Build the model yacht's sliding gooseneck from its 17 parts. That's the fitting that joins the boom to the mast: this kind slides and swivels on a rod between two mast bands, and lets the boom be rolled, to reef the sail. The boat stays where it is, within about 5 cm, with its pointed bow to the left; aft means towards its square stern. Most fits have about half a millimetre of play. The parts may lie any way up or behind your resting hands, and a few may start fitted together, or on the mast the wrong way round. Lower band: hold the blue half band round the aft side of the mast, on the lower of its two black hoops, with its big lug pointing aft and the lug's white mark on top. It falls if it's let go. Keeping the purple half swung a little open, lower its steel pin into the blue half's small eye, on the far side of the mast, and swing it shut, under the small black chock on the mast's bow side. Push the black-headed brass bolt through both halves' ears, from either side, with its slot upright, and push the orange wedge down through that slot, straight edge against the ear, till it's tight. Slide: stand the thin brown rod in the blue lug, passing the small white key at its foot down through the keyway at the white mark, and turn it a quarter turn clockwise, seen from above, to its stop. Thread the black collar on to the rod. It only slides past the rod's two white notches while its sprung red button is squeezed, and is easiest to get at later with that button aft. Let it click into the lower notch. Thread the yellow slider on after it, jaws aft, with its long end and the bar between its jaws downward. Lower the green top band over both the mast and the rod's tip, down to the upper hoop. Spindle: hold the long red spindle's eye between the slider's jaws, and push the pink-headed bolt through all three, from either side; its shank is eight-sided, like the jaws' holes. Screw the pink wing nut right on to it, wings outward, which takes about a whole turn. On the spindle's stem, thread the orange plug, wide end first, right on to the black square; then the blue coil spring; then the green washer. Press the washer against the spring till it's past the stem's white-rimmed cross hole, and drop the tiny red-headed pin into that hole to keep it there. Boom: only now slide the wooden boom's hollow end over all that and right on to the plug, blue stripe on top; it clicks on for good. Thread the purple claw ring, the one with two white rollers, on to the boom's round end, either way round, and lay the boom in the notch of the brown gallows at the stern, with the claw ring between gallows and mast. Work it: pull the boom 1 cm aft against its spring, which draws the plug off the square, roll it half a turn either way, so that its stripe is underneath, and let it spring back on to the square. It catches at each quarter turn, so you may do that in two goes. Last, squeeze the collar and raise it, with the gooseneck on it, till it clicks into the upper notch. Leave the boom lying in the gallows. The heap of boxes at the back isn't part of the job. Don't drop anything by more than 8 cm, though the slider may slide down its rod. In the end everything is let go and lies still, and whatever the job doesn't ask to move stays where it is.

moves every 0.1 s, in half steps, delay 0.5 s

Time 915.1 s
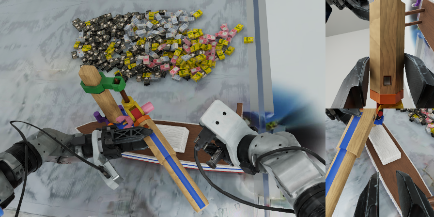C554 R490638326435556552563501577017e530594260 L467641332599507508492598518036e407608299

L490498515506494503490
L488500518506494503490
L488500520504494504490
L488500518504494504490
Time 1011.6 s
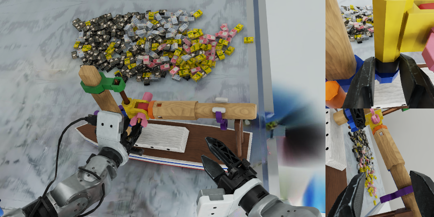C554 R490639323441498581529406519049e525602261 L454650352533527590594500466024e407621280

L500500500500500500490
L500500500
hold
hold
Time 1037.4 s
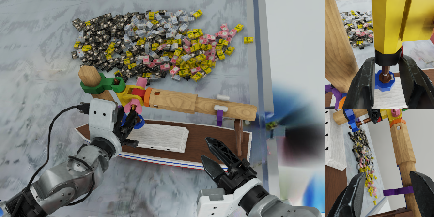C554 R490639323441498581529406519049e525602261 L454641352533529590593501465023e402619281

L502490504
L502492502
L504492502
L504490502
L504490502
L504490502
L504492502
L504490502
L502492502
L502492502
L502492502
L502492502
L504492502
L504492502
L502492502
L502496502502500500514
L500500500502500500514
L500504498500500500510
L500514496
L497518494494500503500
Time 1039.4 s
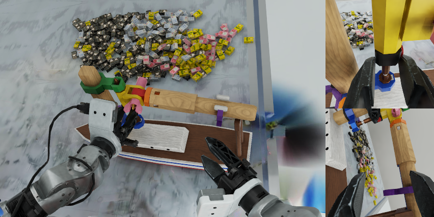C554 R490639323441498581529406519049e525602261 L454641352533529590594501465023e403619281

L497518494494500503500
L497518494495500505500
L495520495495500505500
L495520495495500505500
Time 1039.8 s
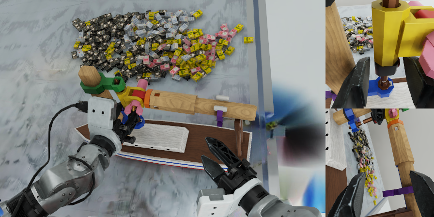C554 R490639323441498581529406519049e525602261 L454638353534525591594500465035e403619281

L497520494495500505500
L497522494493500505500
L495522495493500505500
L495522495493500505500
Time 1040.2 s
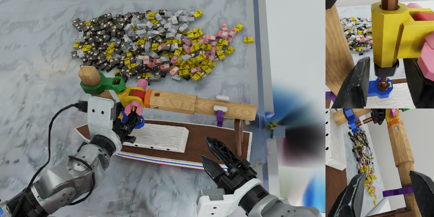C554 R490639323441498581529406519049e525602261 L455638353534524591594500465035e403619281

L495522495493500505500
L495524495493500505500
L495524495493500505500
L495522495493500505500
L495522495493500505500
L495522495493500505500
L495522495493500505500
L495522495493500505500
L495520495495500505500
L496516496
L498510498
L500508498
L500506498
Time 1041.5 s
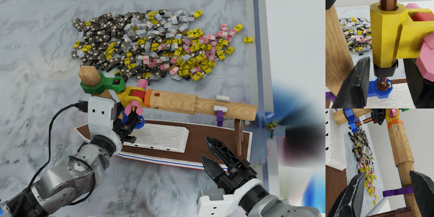C554 R490639323441498581529406519049e525602261 L455638353534525591594500465035e403619281

L500506498
L500504498
L500504498
L493498477
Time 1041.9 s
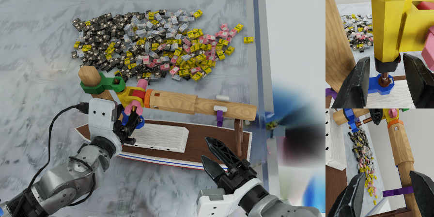C554 R490639323441498581529406519049e525602261 L454640352533527590594501465035e403619281

L487494457
L485486439
L487480437
L497470438509498495500
L507462443517496492500
L525456459529492487500
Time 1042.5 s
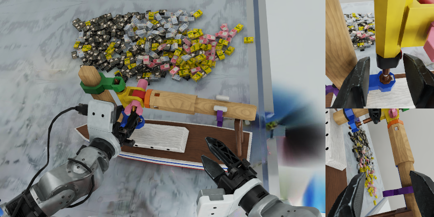C554 R490639323441498581529406519049e525602261 L453640350533527590594501465035e402619280

L535456474535490486500
L545462485536488484500
L541472487535486488500
L529482489523492493500
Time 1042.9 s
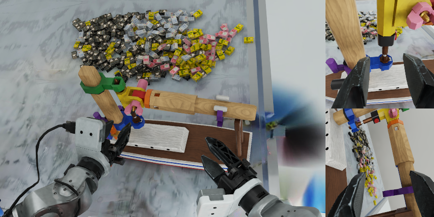C554 R490639323441498581529406519049e525602261 L450638340532526591594501467035e397620273

L515492490514498498500
L505500491
L505502493
L507502493
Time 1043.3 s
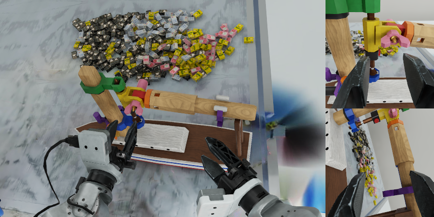C554 R490639323441498581529406519049e525602261 L456630337527505596596497474035e402623270

L507502493
L507502493
L507502493
L507502493
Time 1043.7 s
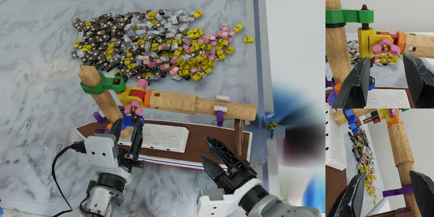C554 R490639323441498581529406519049e525602261 L458628336524497597597497476035e406624269

L507502493
L507502493
L507502493
L505500495
L504500496
L504500496
L504500496
L504500496
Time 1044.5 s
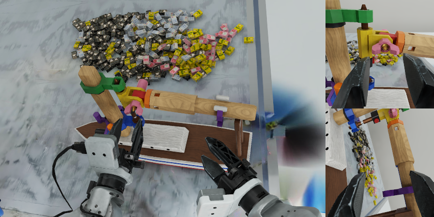C554 R490639323441498581529406519049e525602261 L458628336524497597597497476035e406624269

L504500496
L504500496
hold
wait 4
L500502504500500500514
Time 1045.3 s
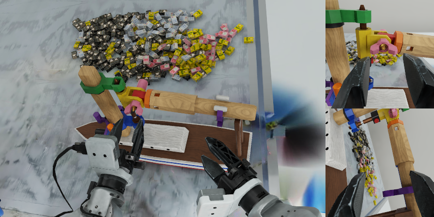C554 R490639323441498581529406519049e525602261 L459628336524496597597497475035e406624269

L499500508500500500514
L499502512500500500509
L498502514
L496504517
L497502512
L499500512
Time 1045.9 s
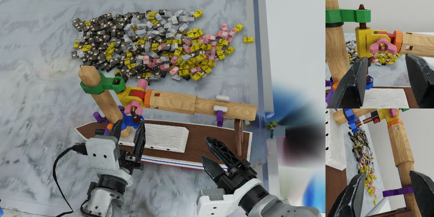C554 R490639323441498581529406519049e525602261 L459628336525497597597498475044e406624269

L500500514
L500500516
L500502516
L500502516
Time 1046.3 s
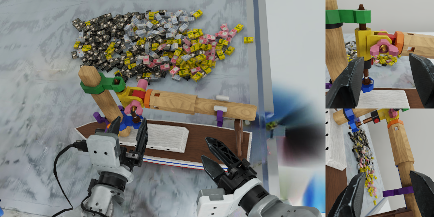C554 R490639323441498581529406519049e525602261 L459629337525496597597498475049e407624270

L502502516
L500502516
L500500516
L499500512
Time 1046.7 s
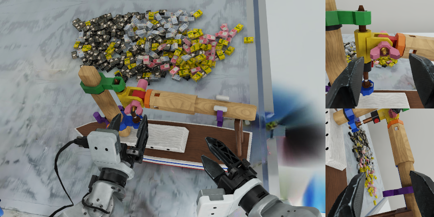C554 R490639323441498581529406519049e525602261 L459628339525496597597498475049e407624271

L499500508
L497502506
L497500506
L497500506
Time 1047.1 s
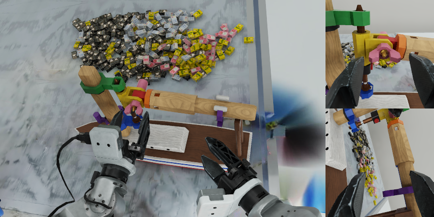C554 R490639323441498581529406519049e525602261 L460628341525496597597498475049e408624272

L497500506
L498500504
L498500504
L498500504
L498500504
L498500504
L498500504
L498500504
L498500504
L498498504
L498498504
L496498504
L498498504
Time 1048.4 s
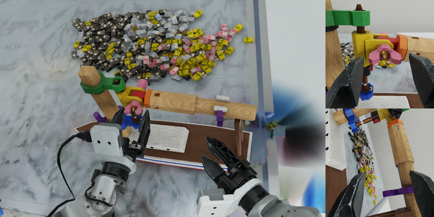C554 R490639323441498581529406519049e525602261 L460629341525497597597498475049e408624273

L498498504
L498498504
L498498504
L498500504
L498500504
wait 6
L500498500500500500460
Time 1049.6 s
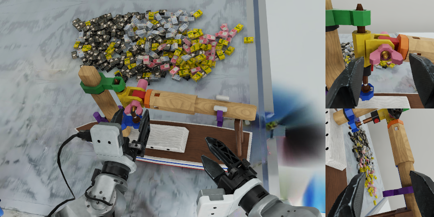C554 R490639323441498581529406519049e525602261 L460629342524497597597498475049e409624273

L500500500500500500460
L500500500500500500463
L500500500500500500466
L500498500500500500466
L500500500500500500466
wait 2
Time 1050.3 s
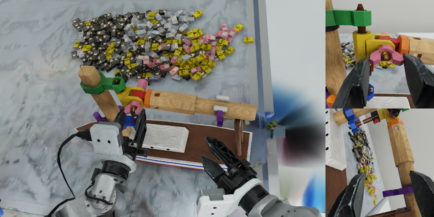C554 R490639323441498581529406519049e525602261 L459629342524497597597498476035e409624273

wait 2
L498500500504500518490
L498500500508498535490
L502498498512498549490
L500500498512496553490
L500500498515496555490
L500500498515496555490
L500500498515498555490
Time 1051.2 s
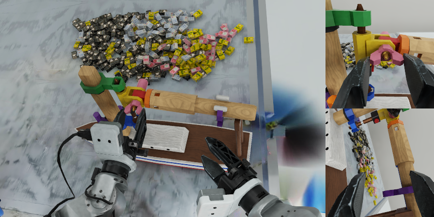C554 R490639323441498581529406519049e525602261 L460629342525497597597502475035e408623274

L500500498512498553490
L500500500500500500490
L500500500500500500490
hold
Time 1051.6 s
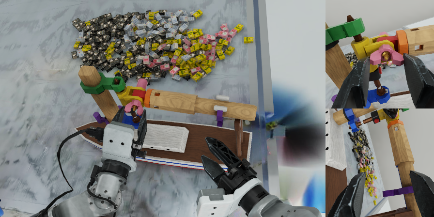C554 R490639323441498581529406519049e525602261 L460628342524497597592532478035e407622277

L500500500501500508490
hold
hold
hold
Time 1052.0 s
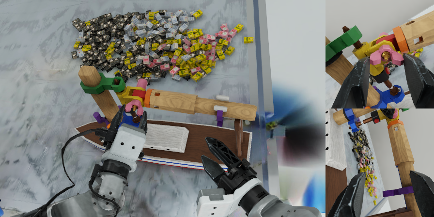C554 R490639323441498581529406519049e525602261 L460628342524497597585549481035e407622279

hold
L500500500502500502514
L500500500502500500512
L500500500500500500511
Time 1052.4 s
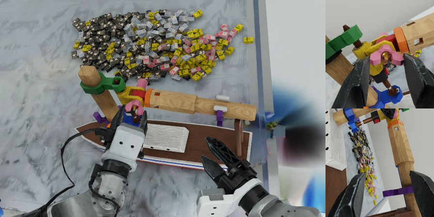C554 R490639323441498581529406519049e525602261 L460628342524497597585549480035e407622279

hold
hold
hold
hold
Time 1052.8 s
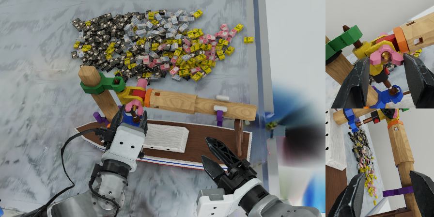C554 R490639323441498581529406519049e525602261 L460628342524497597584550480040e407622279

hold
hold
hold
L494500481
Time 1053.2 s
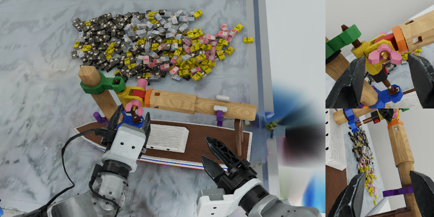C554 R490639323441498581529406519049e525602261 L460629342524498597584550480046e407622278

L491502461
L484500452500504498500
L480498454497510494500
L470494467490516487500
L465492476483522478500
L476492487486516482500
L479490490486514482500
L479492490486514482500
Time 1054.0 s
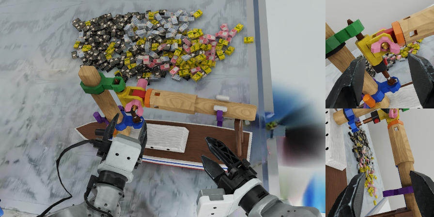C554 R490639323441498581529406519049e525602261 L457629337524498597585549480046e403622275

L471496489486514484500
L483496494490510487500
L487496495493508489500
L485498496493506491500
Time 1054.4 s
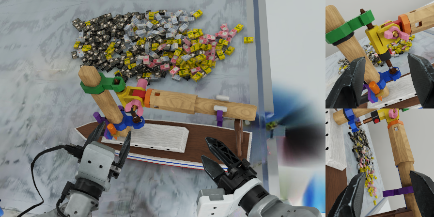C554 R490639323441498581529406519049e525602261 L452628333534503594586540468046e393618272

L483500494491506491500
L485498496493506491500
L487498495493506493500
L487500495495506493500
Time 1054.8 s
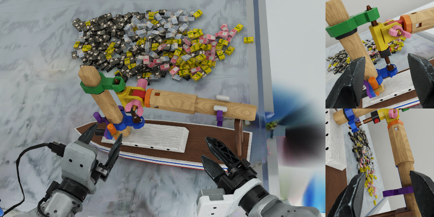C554 R490639323441498581529406519049e525602261 L448628331540506591586531460046e387614270

L485500496493504495500
L488500497495504495500
L490504499
L494502501
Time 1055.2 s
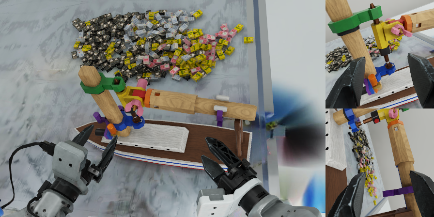C554 R490639323441498581529406519049e525602261 L446627331544508589586525455046e385612269

L492506501
L492506501
L492506501
L494506501
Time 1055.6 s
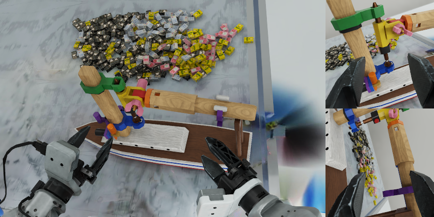C554 R490639323441498581529406519049e525602261 L444627330547509588585521452046e382610268

L494506501
L494506501
L494506501
L494506501
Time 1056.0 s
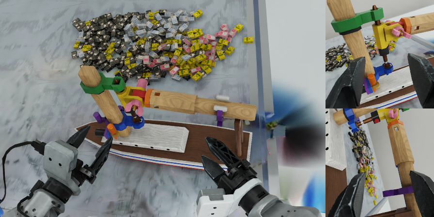C554 R490639323441498581529406519049e525602261 L444626330548508587585520452046e382610268

L494506501
L494506501
L496504500
hold
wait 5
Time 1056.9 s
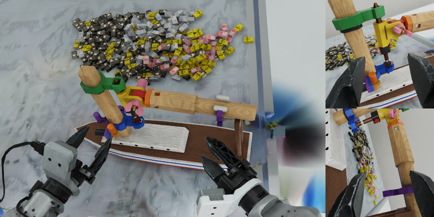C554 R490639323441498581529406519049e525602261 L444627330548509588585521452046e382609268

hold
hold
hold
hold
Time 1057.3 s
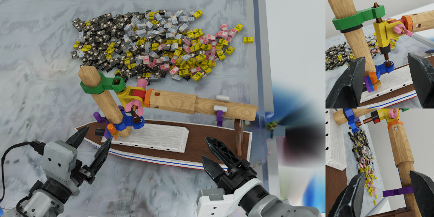C554 R490639323441498581529406519049e525602261 L444627330547509588585521452046e382609268

hold
hold
hold
hold
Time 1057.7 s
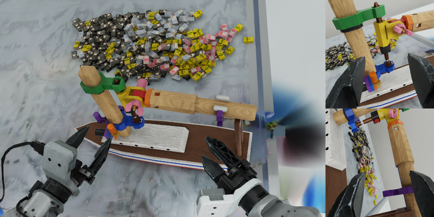C554 R490639323441498581529406519049e525602261 L443627330547509588585521452046e382609268

done
